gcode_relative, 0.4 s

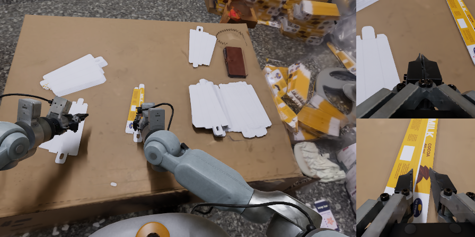R 534 9 25, 72 15 -68, 8 -99 -14, 19. L 521 195 67, 57 -46 -68, -46 -86 19, 0. Camera 121 35 804, 44 -19 -88, -13 -98 15

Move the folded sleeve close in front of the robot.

T1 G91 G1 X5.1 Y3.3 Z5.5 A-2.7 B2.0 C-4.3 S60.7
T2 G91 G1 X-6.1 Y56.7 Z-2.1 A0.0 B0.0 C-0.7 S0.0
